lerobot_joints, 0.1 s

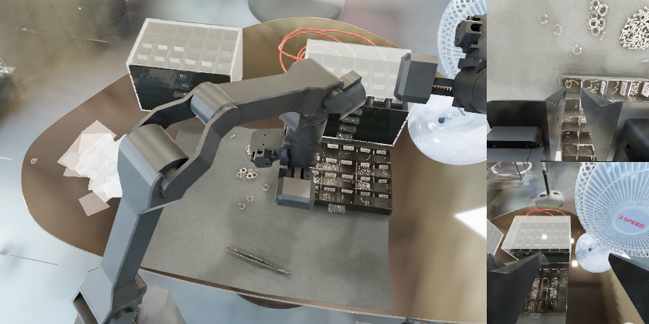R joints 0 70 74 -44 0 0, 356 -232 276, 77 -1 -64, -1 -100 0, 85. L joints -42 119 95 -68 0 -132, 291 -29 51, -2 2 -100, 100 1 -2, 19. Camera -119 -1 702, 55 9 -83, 16 -99 0
{"right_j1.pos": -0.3, "right_j2.pos": 70.2, "right_j3.pos": 74.0, "right_j4.pos": -43.5, "right_j5.pos": -0.1, "right_j6.pos": 0.0, "right_grip.pos": 99, "left_j1.pos": -41.8, "left_j2.pos": 119.1, "left_j3.pos": 95.0, "left_j4.pos": -67.6, "left_j5.pos": -0.2, "left_j6.pos": -132.2, "left_grip.pos": 22}

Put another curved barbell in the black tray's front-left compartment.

{"right_j1.pos": -0.3, "right_j2.pos": 70.2, "right_j3.pos": 74.0, "right_j4.pos": -43.5, "right_j5.pos": -0.1, "right_j6.pos": 0.0, "right_grip.pos": 99, "left_j1.pos": -38.3, "left_j2.pos": 116.0, "left_j3.pos": 90.3, "left_j4.pos": -66.4, "left_j5.pos": 0.1, "left_j6.pos": -131.9, "left_grip.pos": 23}
